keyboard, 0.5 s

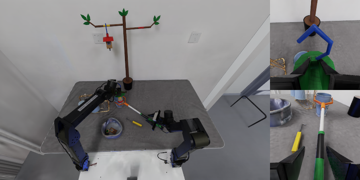R 114 808 432, -80 42 43, 44 -8 89, 45. L -128 629 574, 20 65 73, 98 -13 -15, 16. Camera 880, 0 73 68, 100 -1 0

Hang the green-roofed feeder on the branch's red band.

R> d2 f7 w7 k3 e3 j2 L> a9 f5 w18 i7 j3 x16
